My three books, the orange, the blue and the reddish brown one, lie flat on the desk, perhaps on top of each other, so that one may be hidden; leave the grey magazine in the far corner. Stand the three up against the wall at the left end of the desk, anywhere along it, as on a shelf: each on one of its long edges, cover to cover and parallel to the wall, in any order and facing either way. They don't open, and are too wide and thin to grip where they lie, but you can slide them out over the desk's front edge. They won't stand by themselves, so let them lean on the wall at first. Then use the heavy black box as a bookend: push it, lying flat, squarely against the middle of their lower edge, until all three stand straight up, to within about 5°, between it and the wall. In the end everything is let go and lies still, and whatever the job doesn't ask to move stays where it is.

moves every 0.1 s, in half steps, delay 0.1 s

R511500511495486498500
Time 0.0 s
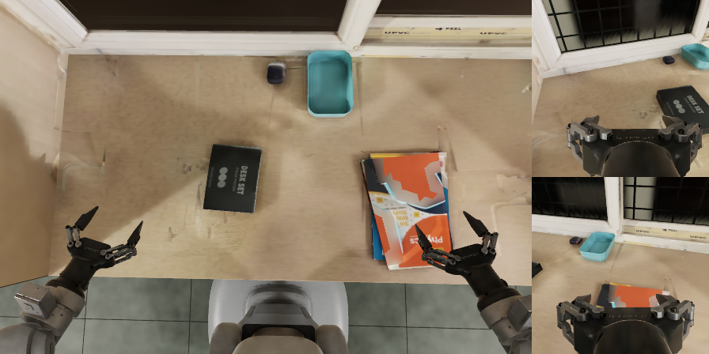C582 R582681253478558578597503526102e579641108 L416681255523558578595502470102e411632107

R520500520489470493500
R535498530488464490500e660466568
R535500531486466490500e656448573
R537504529485464489500
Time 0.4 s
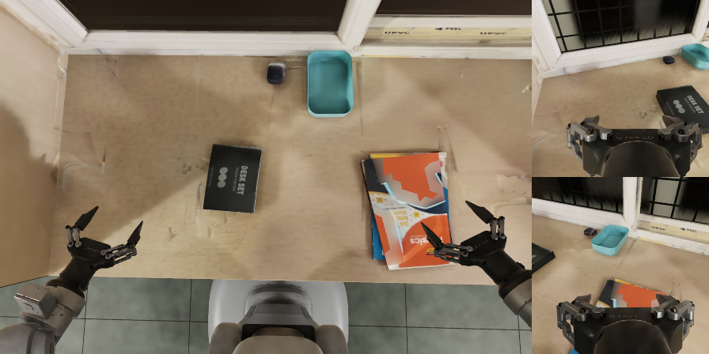C582 R584681257464564568589503545102e599637117 L416681255523558578595502470102e411632107

R536502527486464490500
R535502531486466490500
R534504534486466490500e603416602
R531512537481468490500e598400617
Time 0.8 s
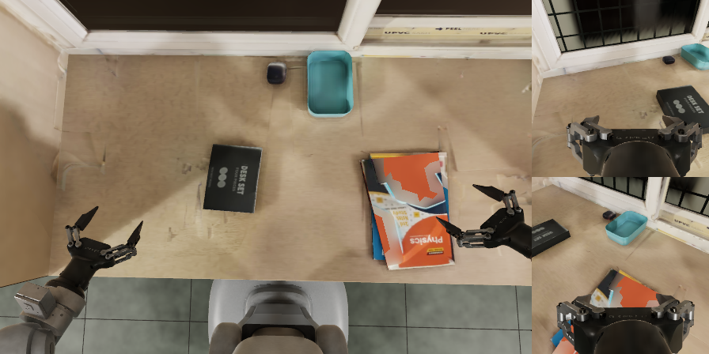C582 R590681262453573550575503566102e623625136 L416681255523558578595502470102e411632107

R533524541478470487500
R518540547480490486500
R508552548480510486500
R496548529483512489500
